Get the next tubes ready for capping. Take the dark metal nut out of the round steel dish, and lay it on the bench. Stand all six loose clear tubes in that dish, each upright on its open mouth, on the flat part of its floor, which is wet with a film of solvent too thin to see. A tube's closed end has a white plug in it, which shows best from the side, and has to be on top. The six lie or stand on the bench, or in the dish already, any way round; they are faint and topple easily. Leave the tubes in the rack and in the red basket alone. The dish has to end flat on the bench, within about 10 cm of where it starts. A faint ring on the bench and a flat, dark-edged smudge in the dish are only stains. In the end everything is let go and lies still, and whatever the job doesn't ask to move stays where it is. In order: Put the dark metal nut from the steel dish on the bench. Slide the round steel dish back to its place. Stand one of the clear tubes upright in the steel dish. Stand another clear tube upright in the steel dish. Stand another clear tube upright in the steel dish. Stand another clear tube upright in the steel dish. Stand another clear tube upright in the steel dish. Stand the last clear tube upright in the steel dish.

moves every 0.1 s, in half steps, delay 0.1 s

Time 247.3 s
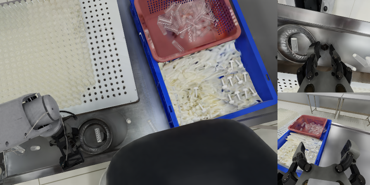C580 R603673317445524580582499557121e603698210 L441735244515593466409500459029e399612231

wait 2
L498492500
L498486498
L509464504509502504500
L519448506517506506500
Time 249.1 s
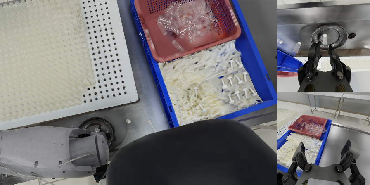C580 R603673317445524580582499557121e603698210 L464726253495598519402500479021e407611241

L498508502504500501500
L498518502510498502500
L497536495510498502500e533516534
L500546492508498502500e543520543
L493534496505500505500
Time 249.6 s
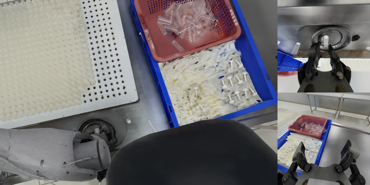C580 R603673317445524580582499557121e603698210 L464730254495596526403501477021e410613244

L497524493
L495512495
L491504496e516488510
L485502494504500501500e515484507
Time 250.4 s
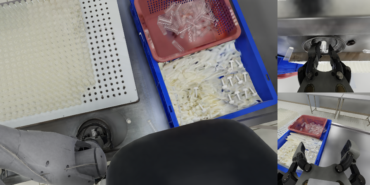C580 R603673317445524580582499557121e603698210 L459734253492595532403500477021e414614247

L500504475
L507504479
L506502485500500500500
L504502493
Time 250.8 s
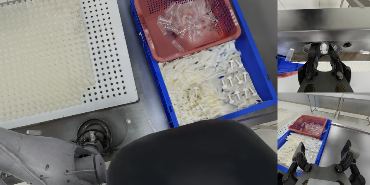C580 R603673317445524580582499557121e603698210 L459734250491594533403499477021e413616248

L503502495
hold
hold
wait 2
L500500498500500500486
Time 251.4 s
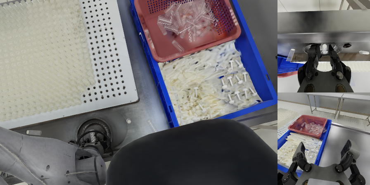C580 R603673317445524580582499557121e603698210 L459734249491594533403499477021e413617248

L500500498500500500486
L500500498500500500492
L500500498500500500494
L500500500500500500494
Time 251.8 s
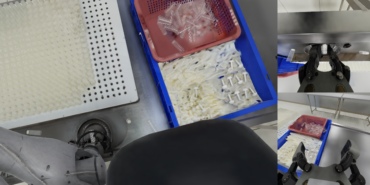C580 R603673317445524580582499557121e603698210 L459734249491594533403499477014e413617248

L500500500500500500494
L500494500490498498490
L500486498481496496490
L498474508466478488490
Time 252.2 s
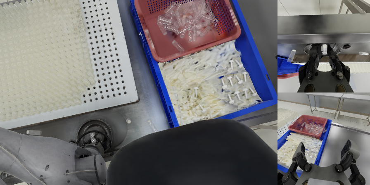C580 R603673317445524580582499557121e603698210 L460734247493596527403499476013e413615246

L498468516455460483490
L499466533454440475490
L501472531452426468490e462480452
L500476527456420461490e453504446
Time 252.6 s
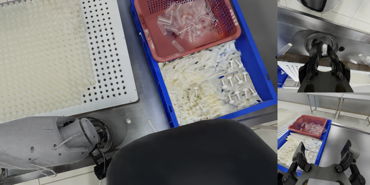C580 R603673317445524580582499557121e603698210 L461729246506599490416500445013e406606237

L499480520461418456490
L502484511467418447490
L503486507472418442490
L501488504479418438490
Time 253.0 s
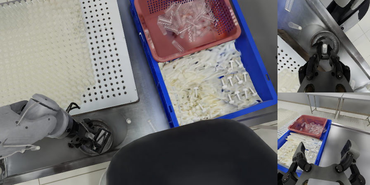C580 R603673317445524580582499557121e603698210 L464723250551584480461502408013e395611223

L502490509488420436490
L501492506497424440490
L501496504505428444490e480564407
L500498498506448458490e491546442
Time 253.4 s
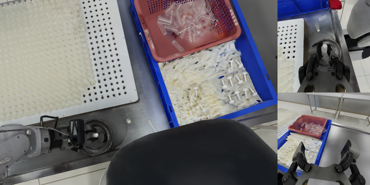C580 R603673317445524580582499557121e603698210 L465720254585550517518503402013e386623203

L497504493502466474490
L500500500501484488490
L499504496
hold
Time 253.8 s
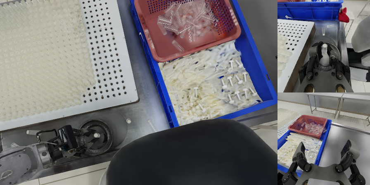C580 R603673317445524580582499557121e603698210 L465719253587535536538500408013e385629197

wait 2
L502504500
L506508501
L512516501
L514522501
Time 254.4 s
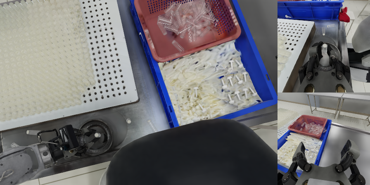C580 R603673317445524580582499557121e603698210 L466721254586535537539501408013e385630199

L513522499
L511520498
L506516499
L502510498
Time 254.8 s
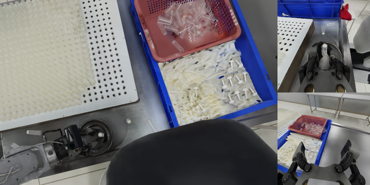C580 R603673317445524580582499557121e603698210 L468725254586535537539500408013e386632204

L500504500
hold
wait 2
L500500500502500500514
L500500500502500500507
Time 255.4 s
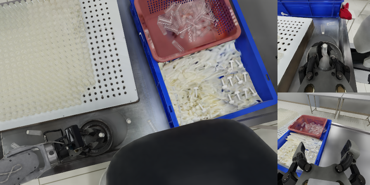C580 R603673317445524580582499557121e603698210 L468725254586535537539501408014e386633205

hold
hold
hold
hold
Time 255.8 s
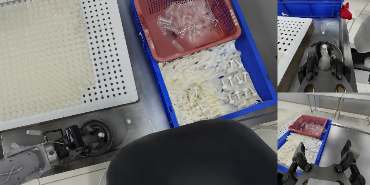C580 R603673317445524580582499557121e603698210 L468725254586535537539501408020e386633205

hold
L495494497
L489488495
L465476490500500500508
L444468483500498500508
L410468481500494502506
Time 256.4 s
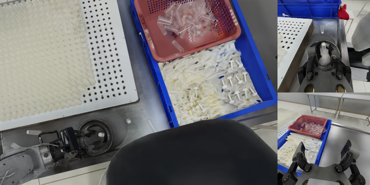C580 R603673317445524580582499557121e603698210 L464722251587535536538500407024e386631197

L388470476500492502500
L367472480500484508500
L361472478500478510500
L358472484500472510500e539500392
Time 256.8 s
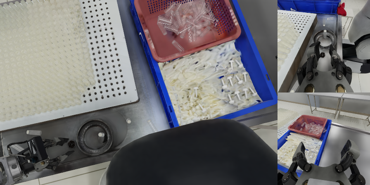C580 R603673317445524580582499557121e603698210 L445717245585537537541498409028e387629174

L361476480497472512500e527480436
L371502470496480507500
L380522470500486502500
L413532476500492500500
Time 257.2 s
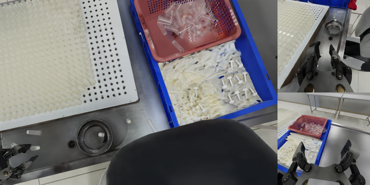C580 R603673317445524580582499557121e603698210 L414714240575542552557501418028e392629160

L444532483
L476518490e485496538
L493506496e494496519
hold
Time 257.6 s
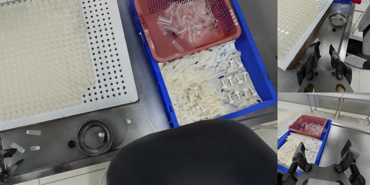C580 R603673317445524580582499557121e603698210 L404718237573542554559501419028e389628167

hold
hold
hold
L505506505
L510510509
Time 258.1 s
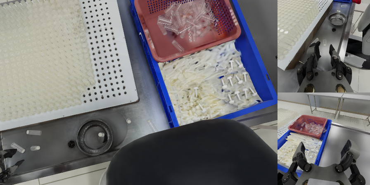C580 R603673317445524580582499557121e603698210 L404718237573542554559501419028e389628168

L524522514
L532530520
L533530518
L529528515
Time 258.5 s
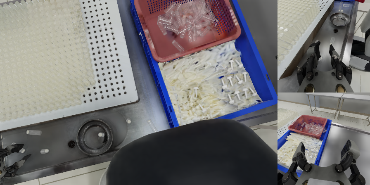C580 R603673317445524580582499557121e603698210 L408722242573542554559502419028e387629173

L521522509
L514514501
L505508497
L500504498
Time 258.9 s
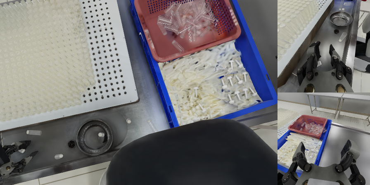C580 R603673317445524580582499557121e603698210 L412725244573542554559501419028e386629178

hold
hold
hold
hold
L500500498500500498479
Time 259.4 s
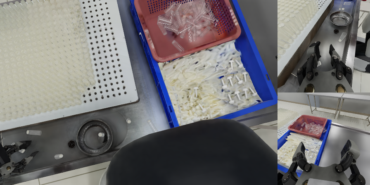C580 R603673317445524580582499557121e603698210 L412726243573542554559501419028e386629178

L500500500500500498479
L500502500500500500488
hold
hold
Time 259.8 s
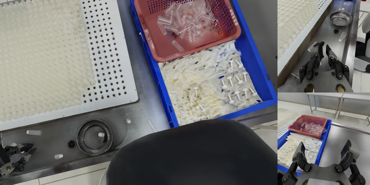C580 R603673317445524580582499557121e603698210 L412726243574541554559501419005e386629178

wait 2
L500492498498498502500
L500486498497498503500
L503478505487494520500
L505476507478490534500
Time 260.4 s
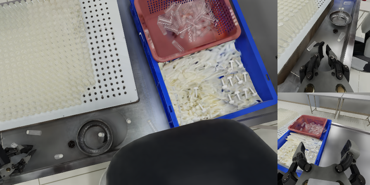C580 R603673317445524580582499557121e603698210 L412726242571547552560498420005e388629172

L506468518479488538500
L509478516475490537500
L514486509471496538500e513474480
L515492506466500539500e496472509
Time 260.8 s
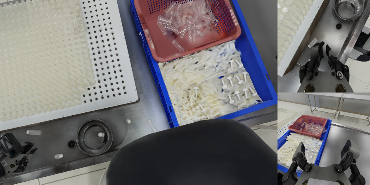C580 R603673317445524580582499557121e603698210 L412724243550575544566500425005e395627155

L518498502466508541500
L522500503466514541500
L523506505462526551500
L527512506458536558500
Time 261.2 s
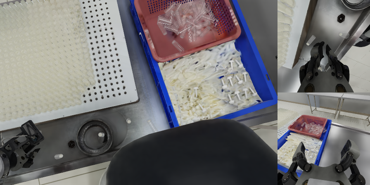C580 R603673317445524580582499557121e603698210 L414725242522596517563500422005e391625164

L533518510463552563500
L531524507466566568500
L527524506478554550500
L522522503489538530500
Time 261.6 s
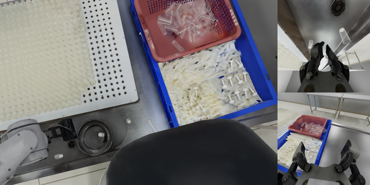C580 R603673317445524580582499557121e603698210 L417729243476597492531500405005e385631194

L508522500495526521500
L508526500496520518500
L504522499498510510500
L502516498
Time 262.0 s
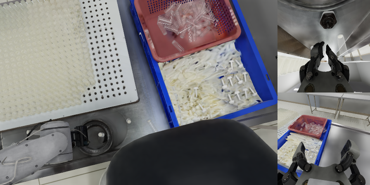C580 R603673317445524580582499557121e603698210 L419733243460591494514500401005e387636209

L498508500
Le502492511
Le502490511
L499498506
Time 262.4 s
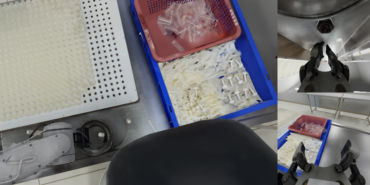C580 R603673317445524580582499557121e603698210 L420735242459591494513499401005e388637210

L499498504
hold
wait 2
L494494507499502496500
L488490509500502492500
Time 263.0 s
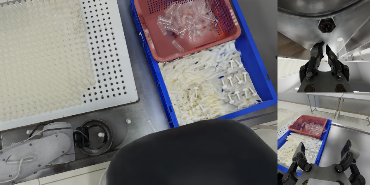C580 R603673317445524580582499557121e603698210 L419735243460591494512499401005e388635209

L479472512504498472500
L479458510509498453500
L480456508510494455500
L489466504509496463500
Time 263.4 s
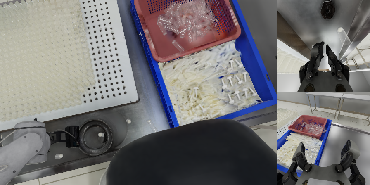C580 R603673317445524580582499557121e603698210 L418729244484599496511498401005e385630193

L492482506504496481500
L491492504
hold
hold
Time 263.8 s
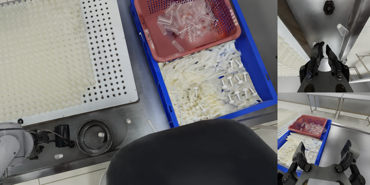C580 R603673317445524580582499557121e603698210 L416726245496600499513499401005e385628183

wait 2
Le499494504
Le499484512
Le499470522
Le501446533
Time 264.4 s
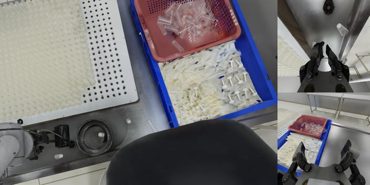C580 R603673317445524580582499557121e603698210 L417726244497600498513499401005e385626184

L495496503e502428544
L487496501e507416549
L482494498e513414550
L480494497501500506500e517428543
